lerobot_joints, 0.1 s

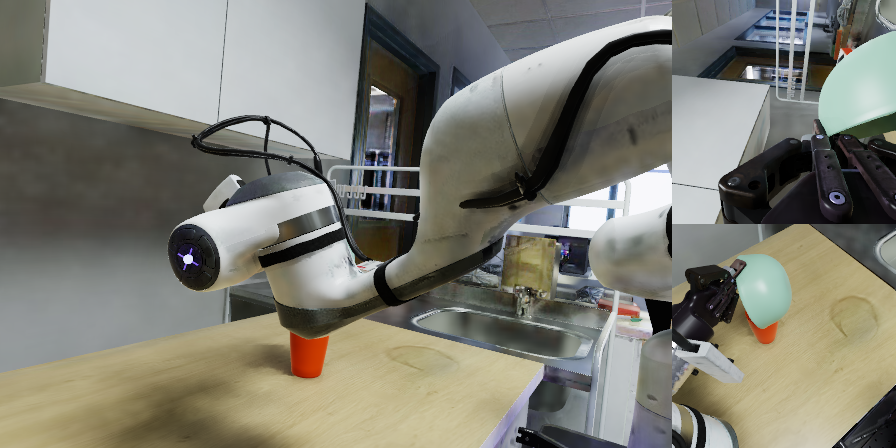R joints -78 -66 102 -114 -33 111 21, 553 112 271, 31 -95 8, -4 -10 -99, 7. Camera 81 736 307, 55 -84 -4, -83 -55 8
{"j1.pos": -77.7, "j2.pos": -65.5, "j3.pos": 101.9, "j4.pos": -114.4, "j5.pos": -33.1, "j6.pos": 110.7, "j7.pos": 20.7, "grip.pos": 7}

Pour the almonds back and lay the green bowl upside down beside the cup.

{"j1.pos": -81.5, "j2.pos": -68.4, "j3.pos": 104.8, "j4.pos": -110.1, "j5.pos": -34.4, "j6.pos": 108.4, "j7.pos": 16.3, "grip.pos": 0}
